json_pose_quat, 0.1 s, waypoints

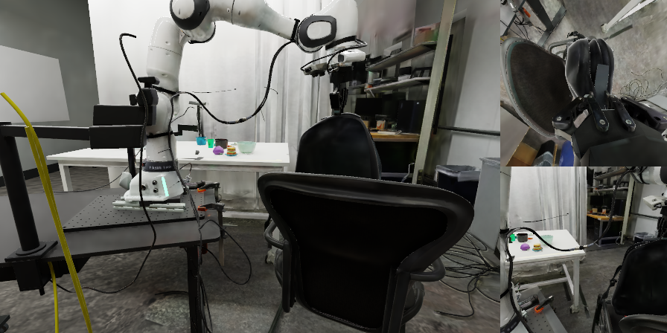R 635 -168 311, 11 12 -99, 73 66 16, 27. Camera 159 -926 330, 19 95 -24, 98 -20 0
{"arm": {"position": [0.635, -0.168, 0.311], "rotation": [0.028, 0.406, 0.910, 0.077], "gripper": 0.027}}

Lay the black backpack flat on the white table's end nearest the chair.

{"arm": {"position": [0.654, -0.152, 0.372], "rotation": [0.050, 0.440, 0.890, 0.106], "gripper": 0.000}}
